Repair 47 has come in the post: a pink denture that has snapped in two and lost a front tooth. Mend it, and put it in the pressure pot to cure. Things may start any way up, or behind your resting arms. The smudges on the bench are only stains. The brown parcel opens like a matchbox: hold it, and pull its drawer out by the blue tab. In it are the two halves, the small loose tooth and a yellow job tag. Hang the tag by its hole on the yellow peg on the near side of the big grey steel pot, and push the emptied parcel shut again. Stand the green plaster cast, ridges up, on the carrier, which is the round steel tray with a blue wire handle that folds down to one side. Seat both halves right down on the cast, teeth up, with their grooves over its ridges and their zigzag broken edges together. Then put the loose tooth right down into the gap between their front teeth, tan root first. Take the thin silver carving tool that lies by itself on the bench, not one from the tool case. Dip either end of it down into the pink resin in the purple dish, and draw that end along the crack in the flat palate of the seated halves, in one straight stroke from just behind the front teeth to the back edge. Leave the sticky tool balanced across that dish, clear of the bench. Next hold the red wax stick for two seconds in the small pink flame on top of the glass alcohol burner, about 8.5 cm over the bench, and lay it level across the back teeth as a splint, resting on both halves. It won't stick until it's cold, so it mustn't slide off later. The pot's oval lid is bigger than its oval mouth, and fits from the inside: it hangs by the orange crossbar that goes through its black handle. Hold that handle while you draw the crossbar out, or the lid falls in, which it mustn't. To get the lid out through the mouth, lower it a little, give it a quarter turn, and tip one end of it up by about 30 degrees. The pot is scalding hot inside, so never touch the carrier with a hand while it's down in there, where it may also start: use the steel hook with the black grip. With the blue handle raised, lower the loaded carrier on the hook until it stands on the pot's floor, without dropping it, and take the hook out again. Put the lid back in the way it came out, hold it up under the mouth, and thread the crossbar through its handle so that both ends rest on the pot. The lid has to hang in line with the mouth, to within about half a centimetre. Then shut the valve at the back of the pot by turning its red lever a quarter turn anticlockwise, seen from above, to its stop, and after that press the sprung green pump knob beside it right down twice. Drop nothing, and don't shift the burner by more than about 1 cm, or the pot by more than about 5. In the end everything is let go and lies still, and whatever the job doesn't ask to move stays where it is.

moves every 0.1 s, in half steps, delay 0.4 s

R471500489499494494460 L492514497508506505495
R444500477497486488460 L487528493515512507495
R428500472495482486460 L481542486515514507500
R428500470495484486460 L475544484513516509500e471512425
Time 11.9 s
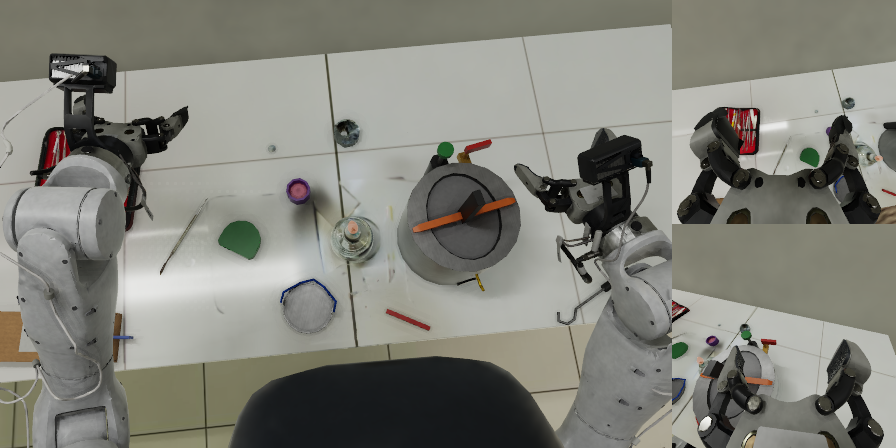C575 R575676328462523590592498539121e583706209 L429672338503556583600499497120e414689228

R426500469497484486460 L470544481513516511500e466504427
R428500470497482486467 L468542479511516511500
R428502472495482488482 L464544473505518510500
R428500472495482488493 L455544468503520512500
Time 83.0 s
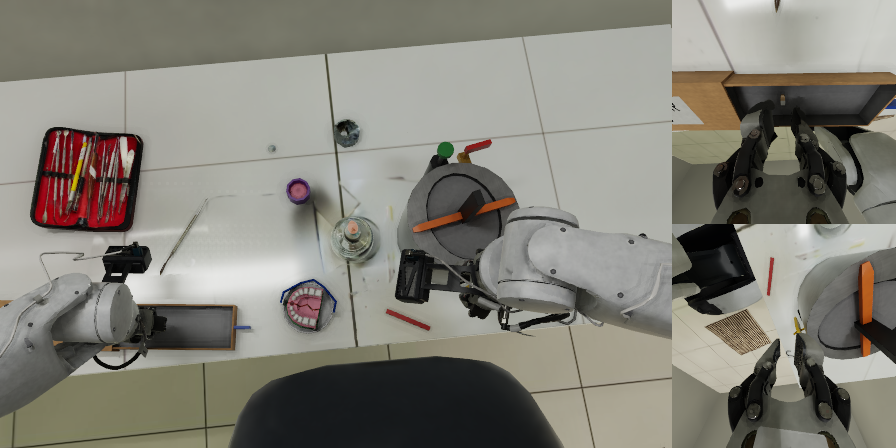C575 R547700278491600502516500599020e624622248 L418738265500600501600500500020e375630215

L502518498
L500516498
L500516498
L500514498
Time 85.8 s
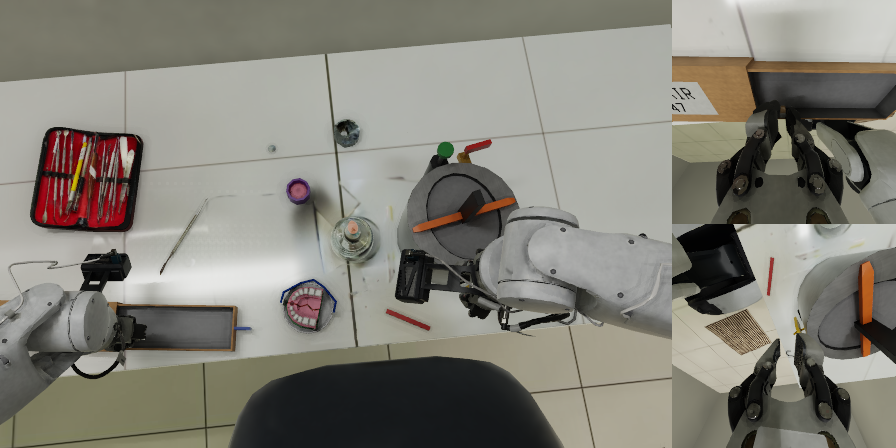C575 R547700278491600502516500599020e624622248 L410735262500600500600500502007e374630206

L463498489
L469498491
L474498494
L480498496502502500500
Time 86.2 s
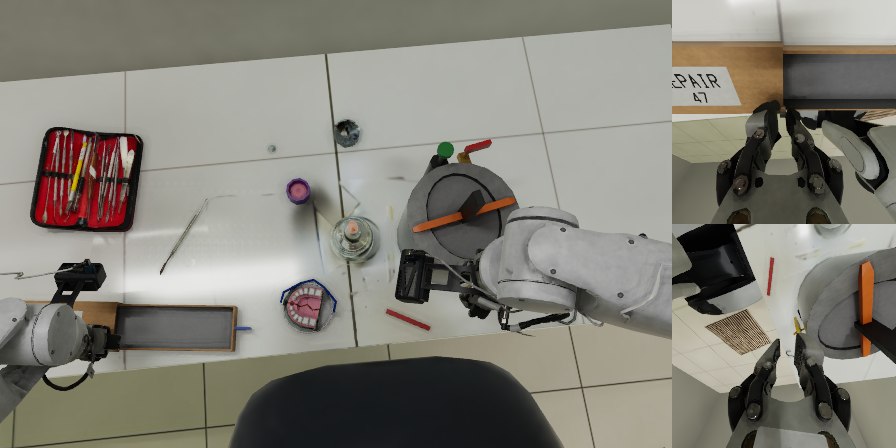C575 R547700278491600502516500599020e624622248 L400735258501600500600499501007e373631196

L488498499
L492504499
L494508501
L494514499
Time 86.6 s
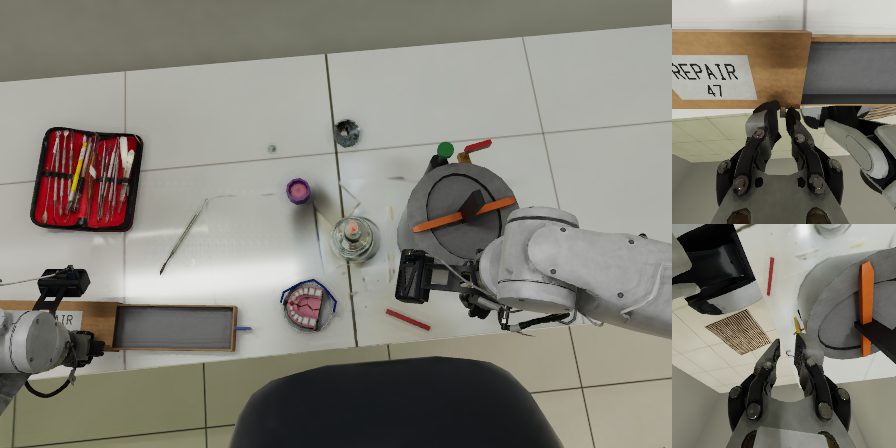C575 R547700278491600502516500599020e624622248 L395735255501600500600499501007e373631191

L496516498
L498510498
L500504498
hold
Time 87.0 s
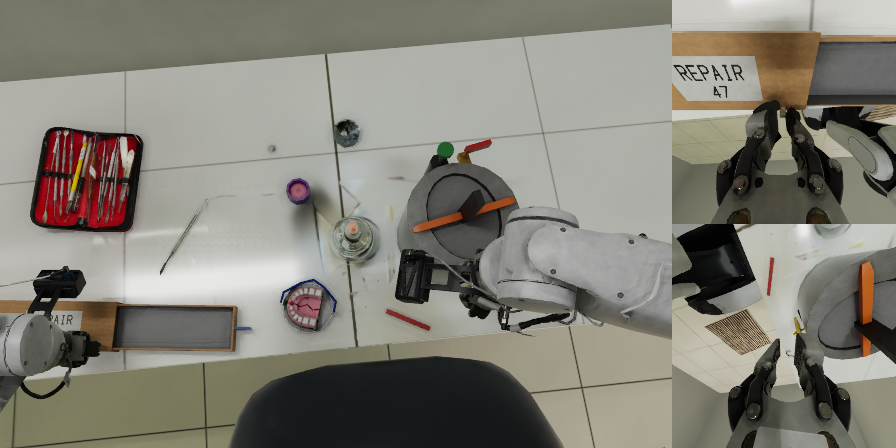C575 R547700278491600502516500599020e624622248 L393736256501600501600499501007e373632190

hold
hold
L506502499
L512502499498504500500
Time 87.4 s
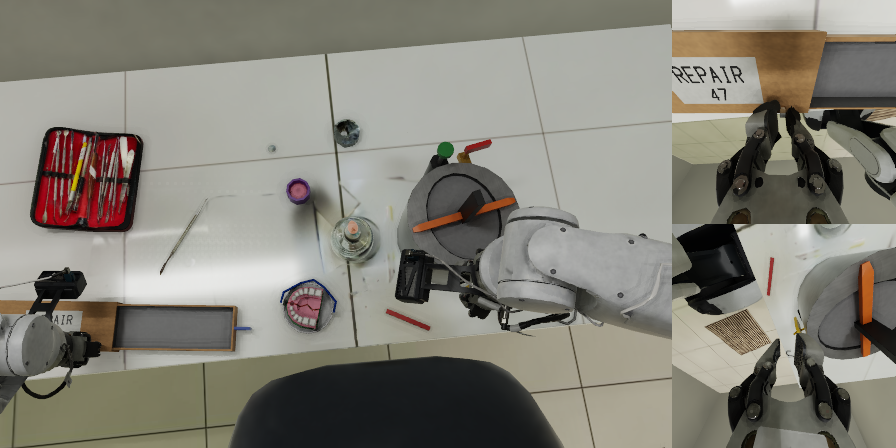C575 R547700278491600502516500599020e624622248 L393737255500600501600500501007e373632191

L510502499
L508502497
L504502496
L504502496
L504502496
L502502496
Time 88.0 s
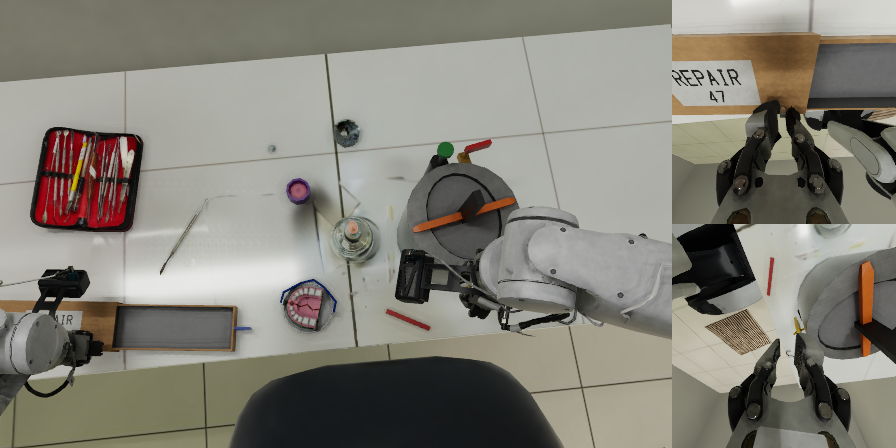C575 R547700278491600502516500599020e624622248 L393737256500600501600500500007e373631192

L502502496
L502502496
L503502494498500500514
L503502494498500500512
L500502496500500500508
L496502496
L496502496
L496502496
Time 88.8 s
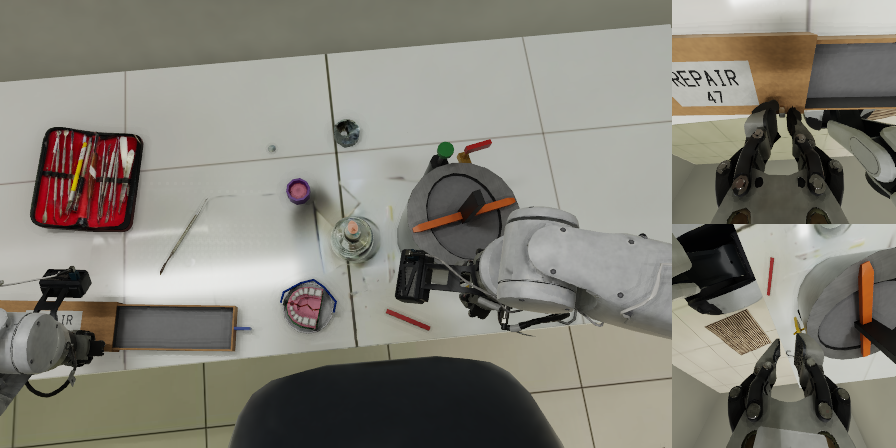C575 R547700278491600502516500599020e624622248 L394737256501600501600499499013e373631192

L496486496508500501500
L497468494518500500500
L500472498530498499500
L502484500536498499500
L503494494536500499500
L503500490536500499500
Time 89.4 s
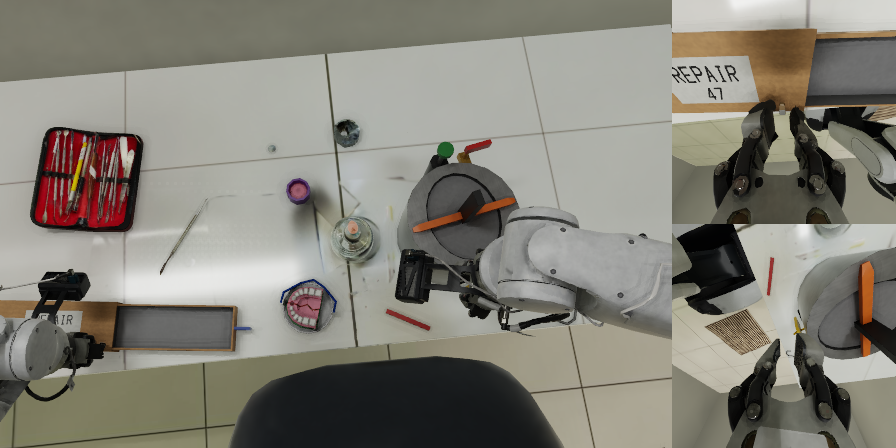C575 R547700278491600502516500599020e624622248 L394736255500600504600500499017e374632188

L503502488534498497500
L503500486534498497500
L501500488534498499500
L503502486534498499500e532488453
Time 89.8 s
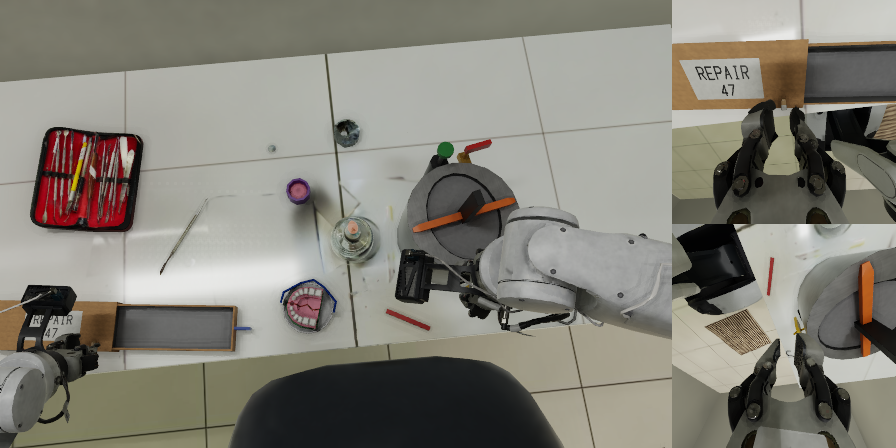C575 R547700278491600502516500599020e624622248 L393732256500595530600500499017e379635169

L503502488534500499500e527488462
L501504484532500499500
L497506486534498499500
L497506486534498499500
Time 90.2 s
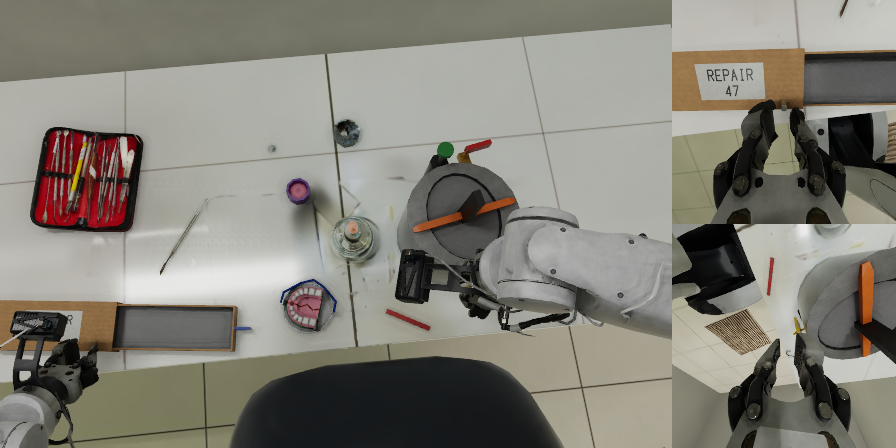C575 R547700278491600502516500599020e624622248 L393732255501584555600500499017e386635155

L497506488534498499500
L497508492534498499500
L499510492534498499500
L499510492534498499500
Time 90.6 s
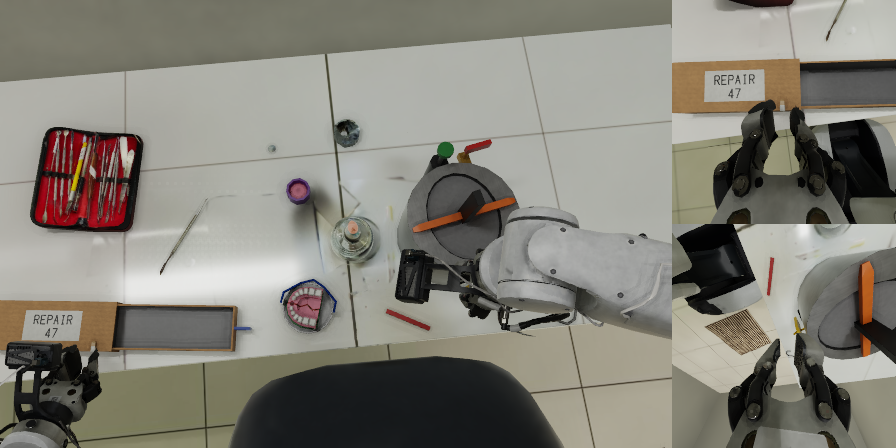C575 R547700278491600502516500599020e624622248 L394731254501569572600500498017e391634149

L497514494534498499500
L496516496534500499500
L498514498522500500500
L498514498518498500500
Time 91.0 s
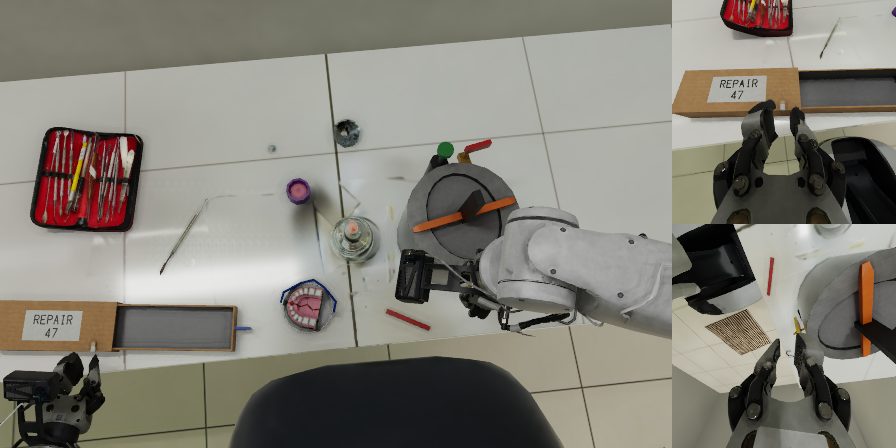C575 R547700278491600502516500599020e624622248 L394732252501545589600500499017e395641146

L498508498526498500500
L498512496522498500500
L498510500510500499500
L498504504
